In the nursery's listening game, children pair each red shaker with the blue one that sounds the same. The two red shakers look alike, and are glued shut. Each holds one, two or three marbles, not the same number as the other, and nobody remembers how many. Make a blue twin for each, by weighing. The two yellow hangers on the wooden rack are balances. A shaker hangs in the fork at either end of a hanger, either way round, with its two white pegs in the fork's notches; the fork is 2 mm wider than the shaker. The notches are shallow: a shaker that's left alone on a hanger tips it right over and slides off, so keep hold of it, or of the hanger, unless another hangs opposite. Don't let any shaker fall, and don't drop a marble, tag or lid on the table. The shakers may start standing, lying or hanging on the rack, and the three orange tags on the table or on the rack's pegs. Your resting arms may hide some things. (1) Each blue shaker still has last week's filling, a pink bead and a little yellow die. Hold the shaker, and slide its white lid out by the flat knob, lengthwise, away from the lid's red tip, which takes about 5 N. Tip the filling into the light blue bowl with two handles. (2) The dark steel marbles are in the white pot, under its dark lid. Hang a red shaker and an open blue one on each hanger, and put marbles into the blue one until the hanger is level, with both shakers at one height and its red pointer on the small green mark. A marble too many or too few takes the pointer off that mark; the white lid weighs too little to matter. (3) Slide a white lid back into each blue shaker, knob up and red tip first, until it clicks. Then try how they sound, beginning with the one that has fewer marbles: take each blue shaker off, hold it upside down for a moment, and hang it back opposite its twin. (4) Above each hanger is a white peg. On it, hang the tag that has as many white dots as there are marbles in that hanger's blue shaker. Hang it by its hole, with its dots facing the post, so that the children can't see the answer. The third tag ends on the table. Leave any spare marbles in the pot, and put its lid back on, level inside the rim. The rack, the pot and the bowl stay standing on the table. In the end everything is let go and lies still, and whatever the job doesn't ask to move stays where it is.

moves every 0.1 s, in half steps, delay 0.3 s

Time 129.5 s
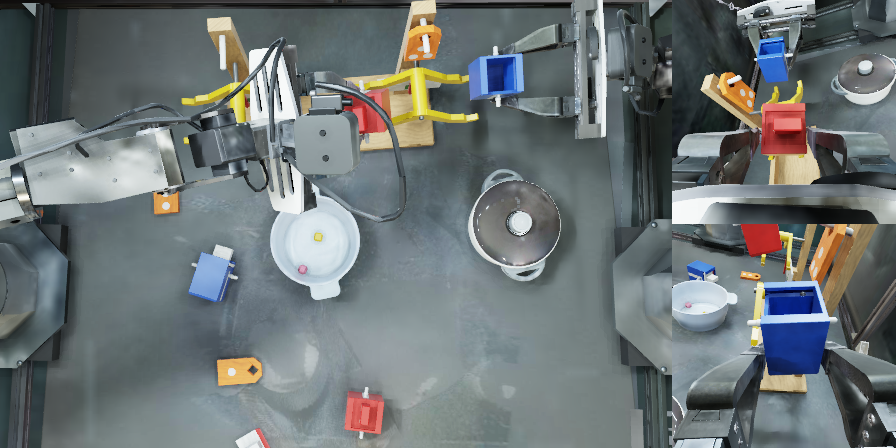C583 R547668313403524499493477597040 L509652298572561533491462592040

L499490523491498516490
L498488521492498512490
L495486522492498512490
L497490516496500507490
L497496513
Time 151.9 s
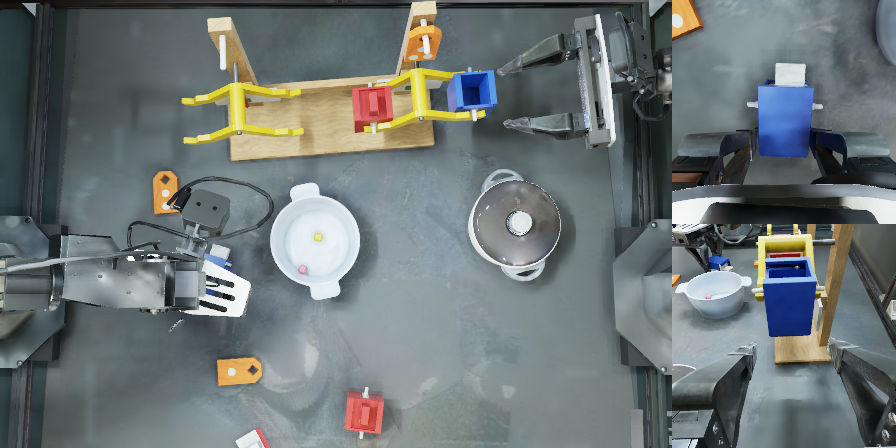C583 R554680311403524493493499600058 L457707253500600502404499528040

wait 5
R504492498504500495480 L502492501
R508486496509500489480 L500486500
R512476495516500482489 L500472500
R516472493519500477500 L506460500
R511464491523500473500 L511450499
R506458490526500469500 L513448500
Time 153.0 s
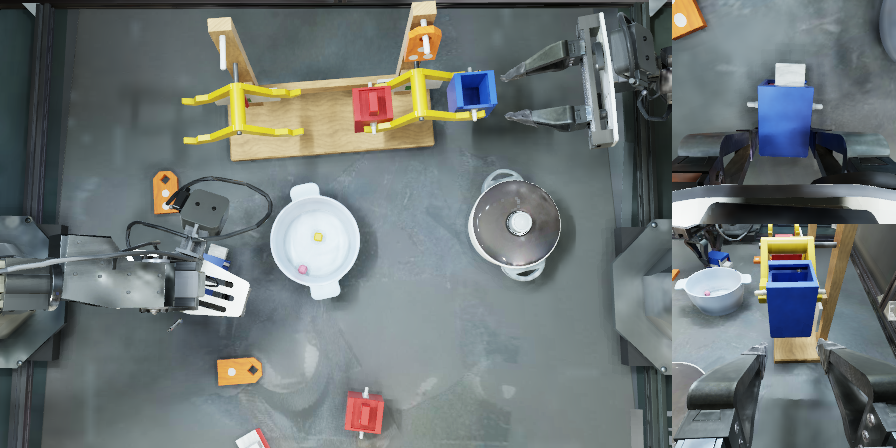C583 R555678311404528494492495600039 L456706253498600502404497528040

R487454481526494469500 L516458503508500494490
R471450481526490472500 L520466504516502493490
R456450481520486480500 L526468504526504491490
R447452482516484485500 L529466506532508490490
R440456481509484489500 L532466509537508487490
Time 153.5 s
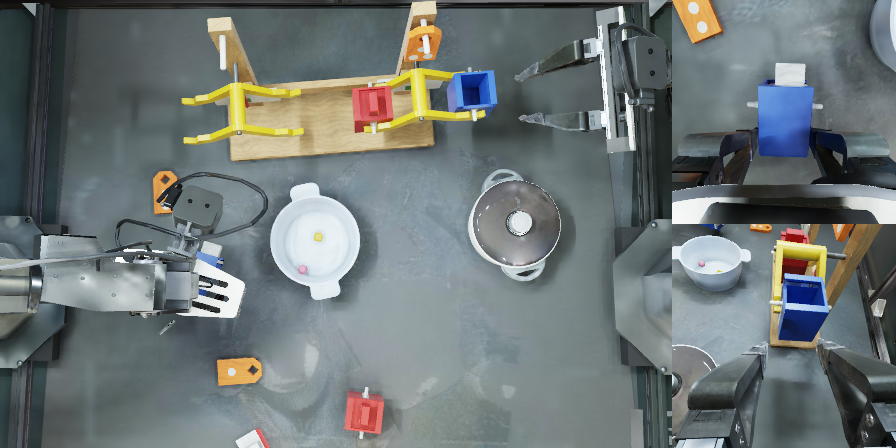C583 R556670308413549499489481598039 L456700253497600505404496527040

R437460478506484492500 L533466510541508485490
R436464477505482494500 L535466511543508484490
R434468476502482494500 L534468513543508484490
R433472474500484494500 L535470514543508484490
R432476472500484494500 L534472516544510482490
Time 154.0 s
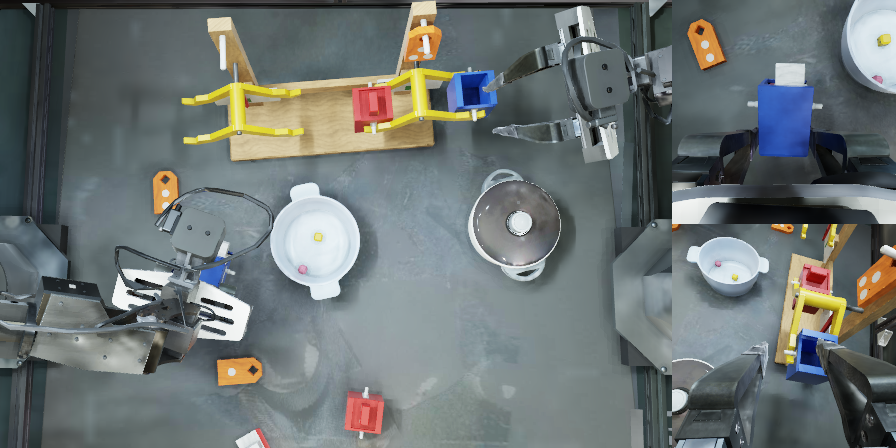C583 R545661302419558493474476594039 L460695255504595531405494529040

R432480472498484496500 L534472513542510481490
R431480470497484495500 L534474513541512480490
R431482467497484495500 L531476513541512480490
R430484465497484495500 L527478515542514481490
R430486465497486495500 L525478514542516481490
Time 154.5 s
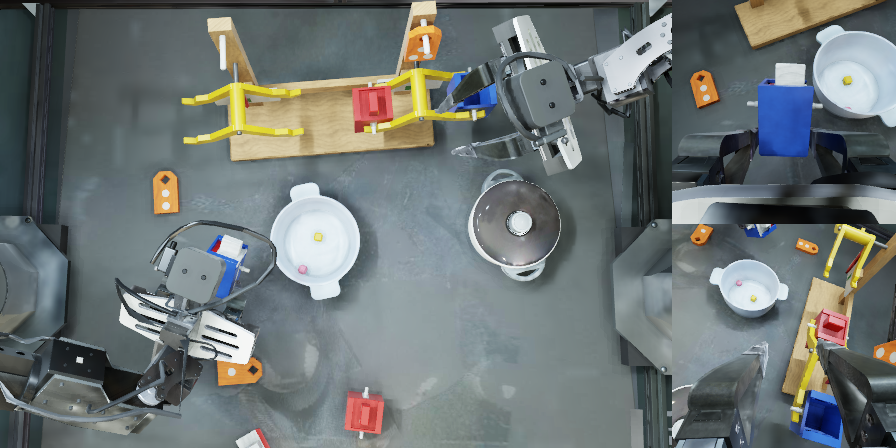C583 R531656294424562481461479590039 L466690257518579559406497533040

R432488463497486495500 L525478514540516481490
R430488462497486495500 L527478515540516481490
R430490459495486493500 L527478512538518480490
R433492459495488493500 L527478512538520480490
R431494457495488493500 L525478511538522480490
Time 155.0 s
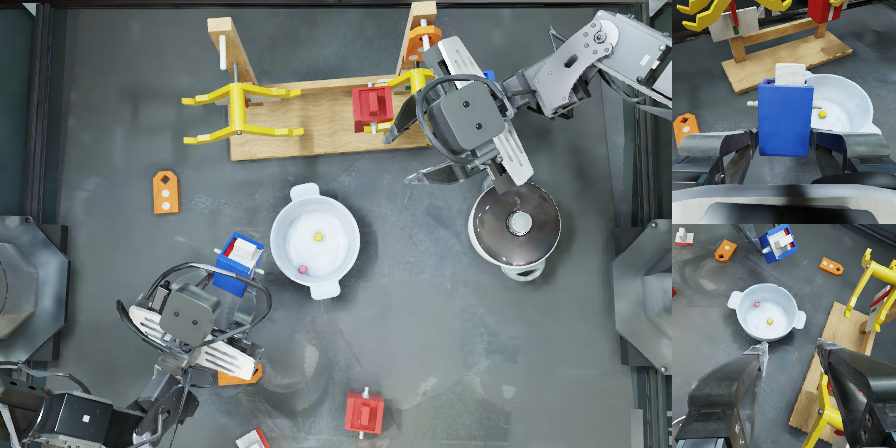C583 R518655286430565470450486585039 L472686259536555575409501542040

R433494459498490493500 L526478509538524480490
R434496460498490493500 L525480508535524480490
R452494473500494497500 L516484506523518488490
R457494477498494499500 L513488506519516490490
R457494482500496497500 L513488506519516490490
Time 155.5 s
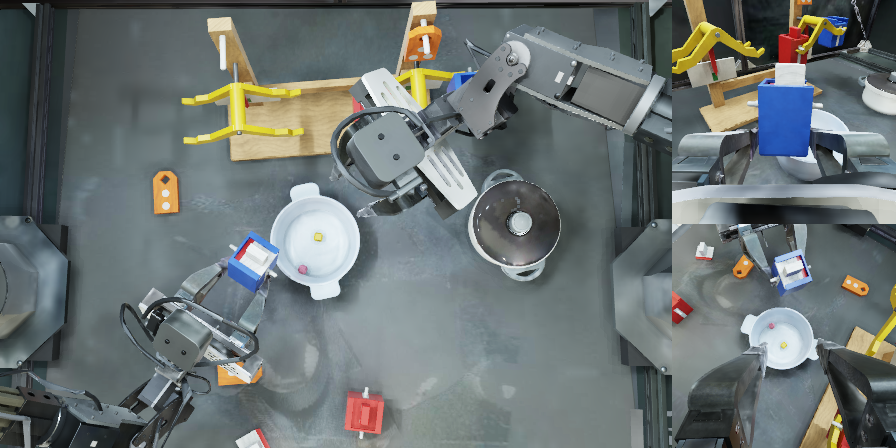C583 R505656277439568461441494581039 L478683260554527579417502556040

R456492481 L511488509519516490490
R464492480500498500500 L508490509515512492490
R469490484500498500500 L507492514513510490490
R472490490 L506492515512510492490
R474488491 L506492515511508493490
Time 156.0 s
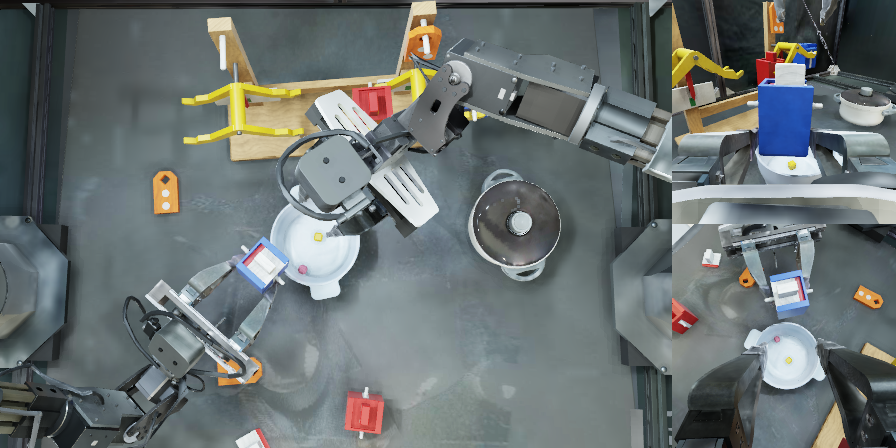C583 R497657272443571457438498578039 L481681260567512573426501567040

R475488489502500501500 L504492514511508493490
R477488491 L504492514511508493490
R482488493 L504494517509510492490
R485486496 L506496518509512492490
R488484498 L503494515508508494490
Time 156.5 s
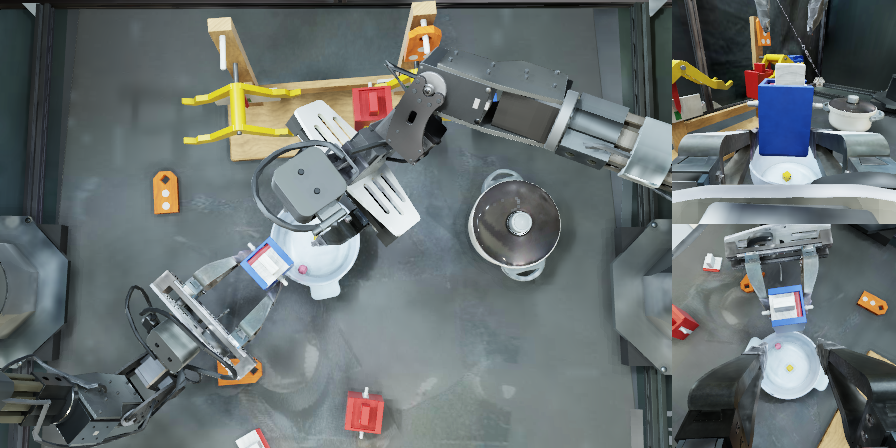C583 R494658270445572456437500578039 L483681261573504568432500573040

R488484498 L500494513505502497490
R488486498 L497494510
R488484498 L497494510
R488484498 L497496510
R490486497 L497494510
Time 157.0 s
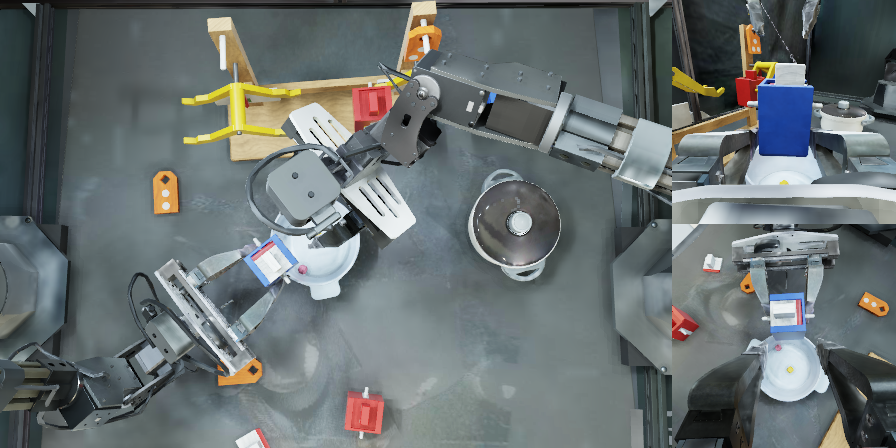C583 R493658269446572456437500578039 L484681262578499562438499578040

R490486497 L497494510
R488486498 L497494510
R488486498 L497494510
R488486498 L497494510
R488486498 L495496509
R490484497 L496496505
R490486499
R490486497
R490486497
R490486499
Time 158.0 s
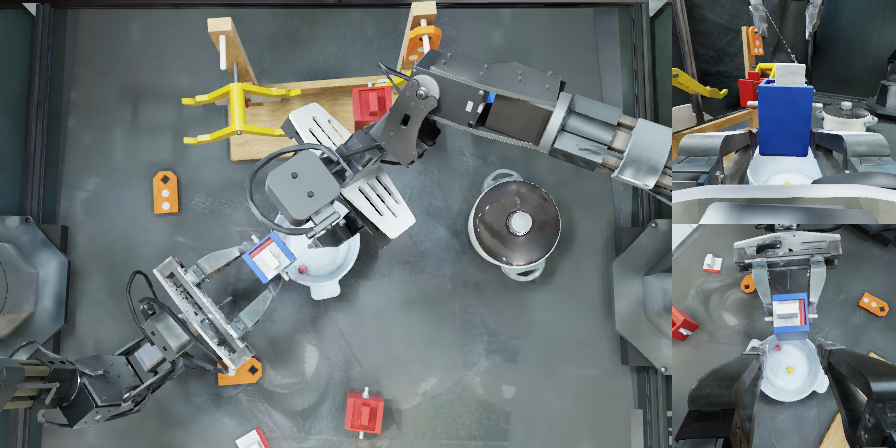C583 R493658269446572456437500578039 L484680263578498563437499578040

R490486497
R491486498
R493484502
R493484502
R493484502
R492484504
R492484504
R492484504
R492484504
R493486502
R494488500
R496492499
R497492500
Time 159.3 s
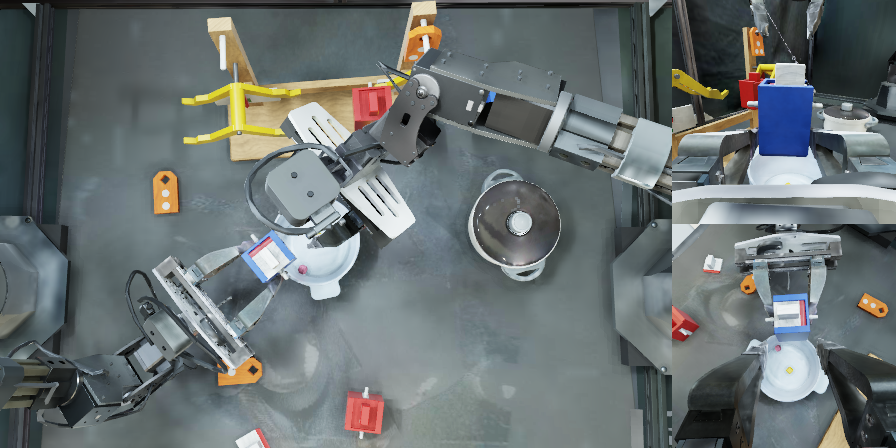C583 R493657270446572456437500578039 L484680263577498563437499577040

R497494500
R497494500
R497494500
R498494499
R498496499
R498496499
R498496499
R498496499
R498496499
R498496499
R498496499
R498496499
R498496499
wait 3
R494502492498500499500
R486504486
R480512480
R475524476
R476532479
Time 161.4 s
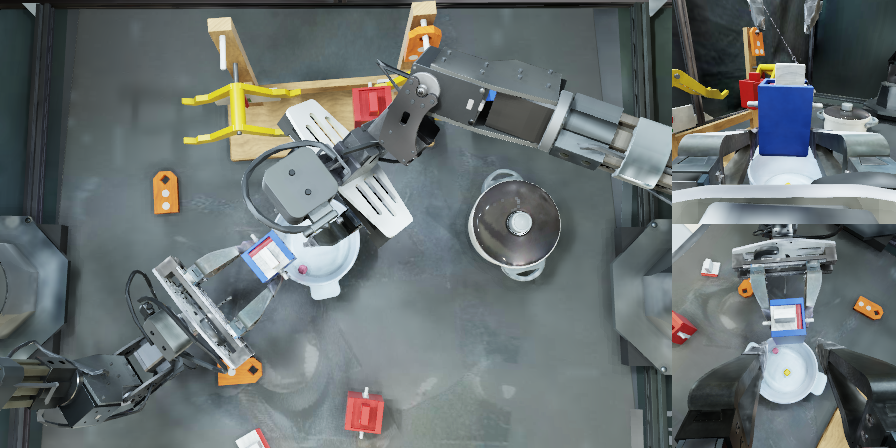C583 R491656270444571457438499578039 L484680263577498563437499577040

R478536479
R483530486
R486528488
R489524491
R489524491
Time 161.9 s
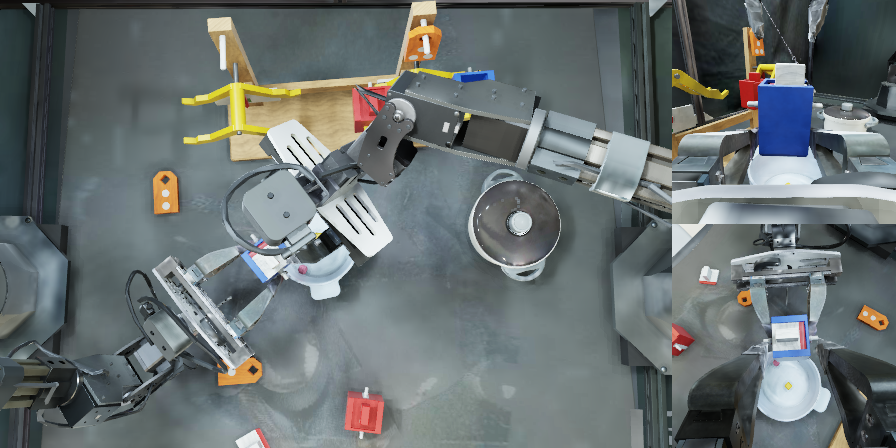C583 R487659265444571457437499578039 L484680263577498563437499577040

R491522489
R492518494
R492516494
R492518491
R492518494
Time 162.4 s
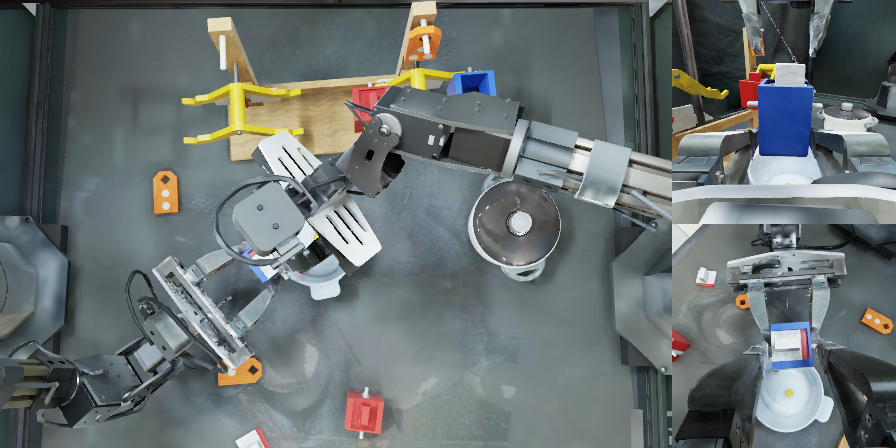C583 R485662264444571457438499578039 L484680263577498563437499577040

R494514495
R497512497
R500510497
R500510497
R500510497
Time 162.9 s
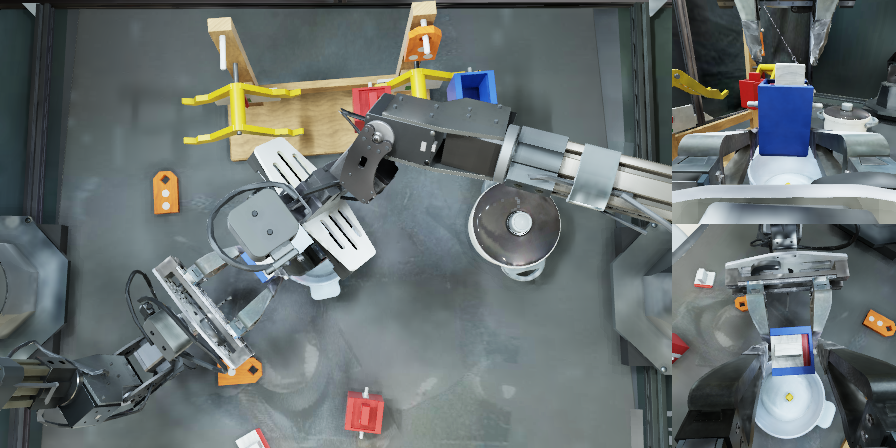C583 R483664263444571457438499578039 L484680263577498563437499577040

R500510497
R500510497
R500508497
R501506498
hold
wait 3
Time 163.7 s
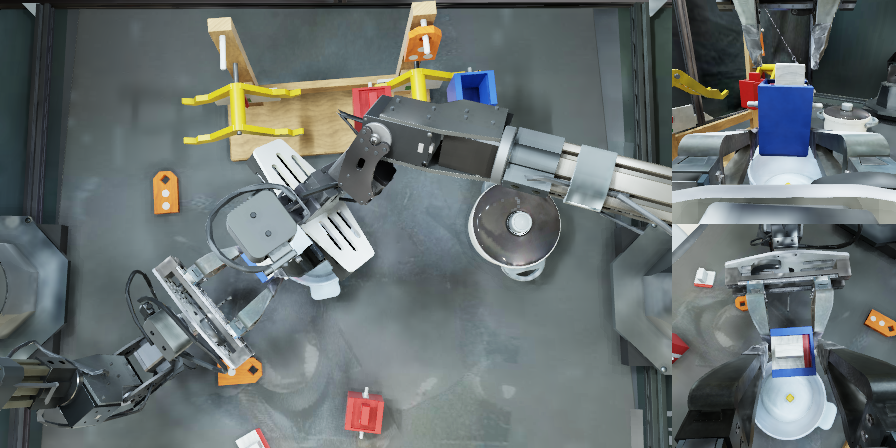C583 R483664262445571456438499578039 L484680263577498563437499577040

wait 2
R500502500498500499461
R500502500498500499461
R499502502500500500476
R499502502500500500477
R500502503500500500477
R500502503500500500477
hold
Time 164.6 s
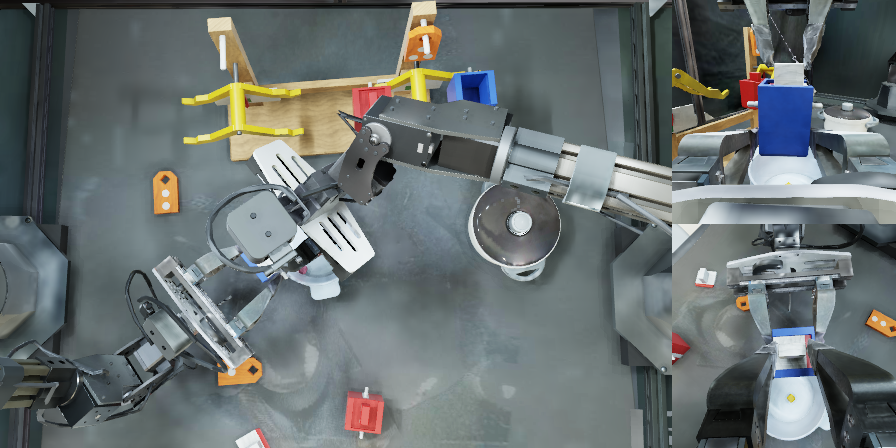C583 R483664262445571456437500578023 L484680263577498563437499577040

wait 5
R503500497
R505502494
R506502492
R509500489
R517498480
R523498473
R530498465
R532498459 L498500506
R537500453501496496490 L495502509
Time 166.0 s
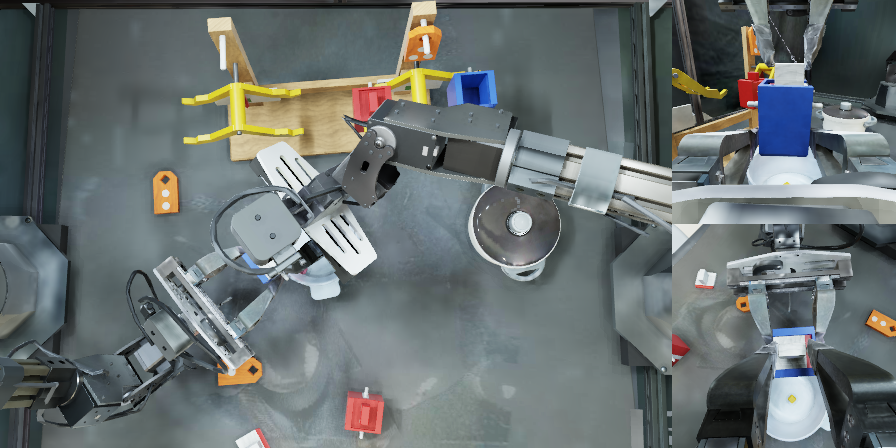C583 R484665261444570457438499579023 L484680263578498562438499578040

R536500457 L496502507
R531498461 L498502506
R531500461 L498500506
R535502462498496499490 L499502504
R538508464 L497502503
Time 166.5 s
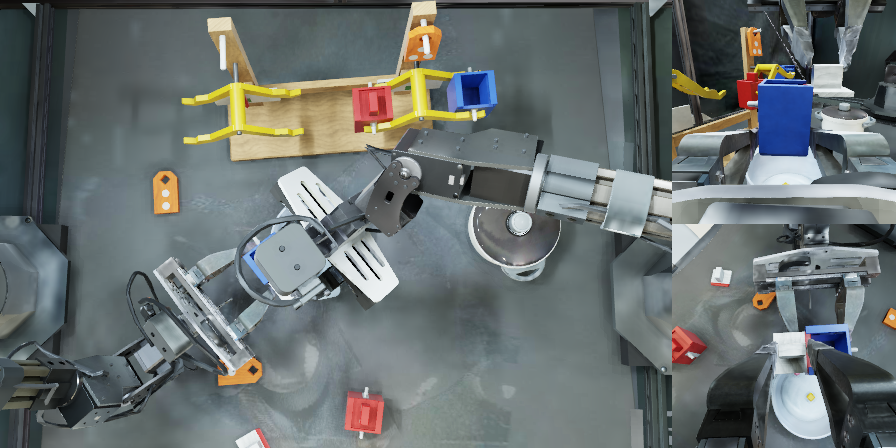C583 R490665255445571456438500578023 L484680262578498563437499578040

R545516465496496499490 L497502503
R549520460496494499490 L499504502
R554524462496494499490 L499504502
R554526462496494499490
R552526463497496497490 L508500515500498503490
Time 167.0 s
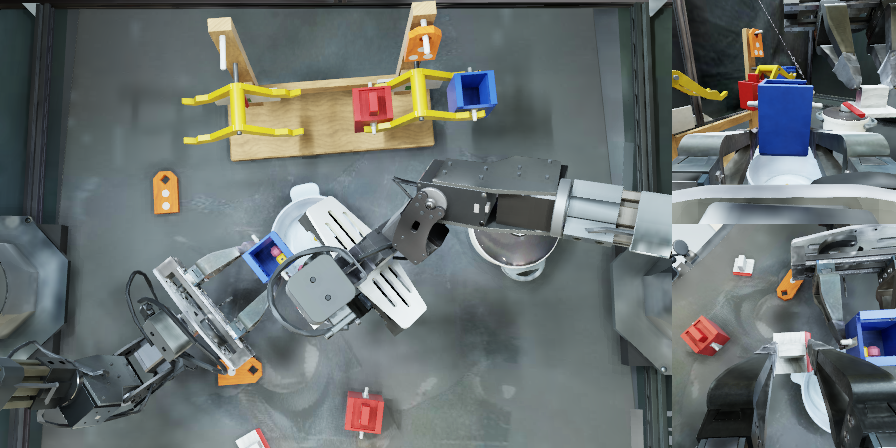C583 R498670248448572454436503577023 L484680263578497563437499578040

R554530464497496497490 L516500527502498504490
R555532466497496497490 L530494541500498506490
R556534468 L539490546500498506490
R556536471498500496490 L535492545498502499490
R555536473 L529496540497508495490
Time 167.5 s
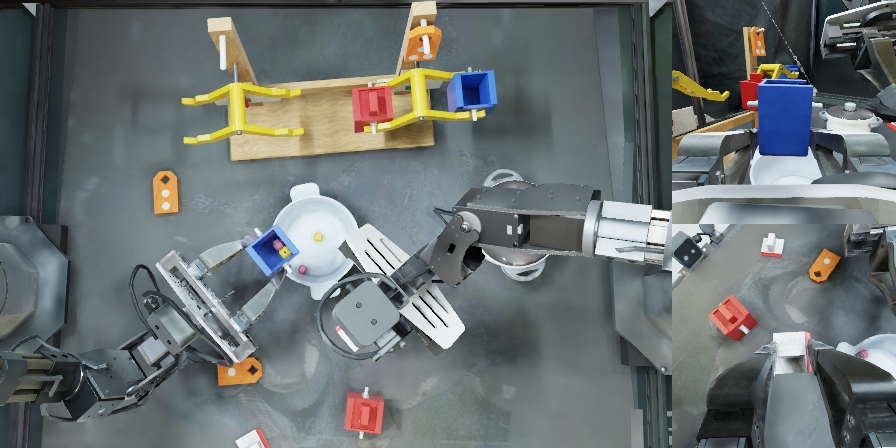C583 R508677241451572450434507575023 L485680265577498564436498577040

R555540476 L520498522497508495490
R553544477500502497490 L511502509
R551546480501504498490 L505504497
R551550483504504498490 L501504496
R542548488506504502490 L501504496
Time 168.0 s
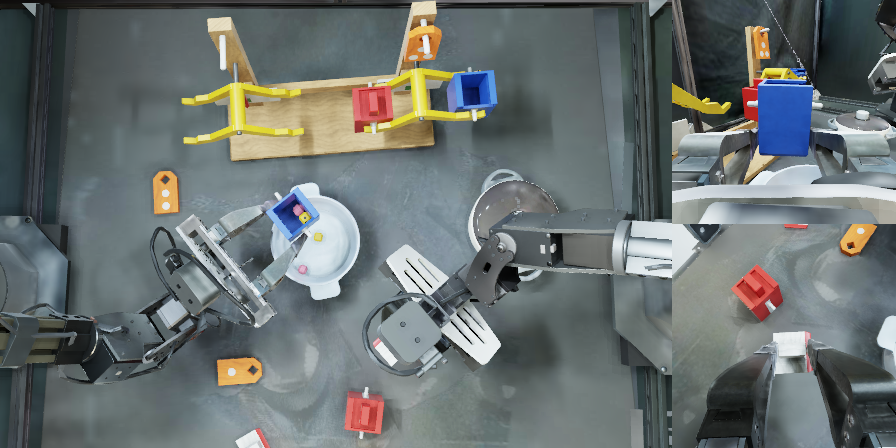C583 R519685236453572449434509575023 L491679275578498563437499578040

R532546490508504506490 L501504496
R518532491507504511490 L501504496
R512522489507502511490 L501504496
R508526491503500505490 L501504496
R509532492 L501504496
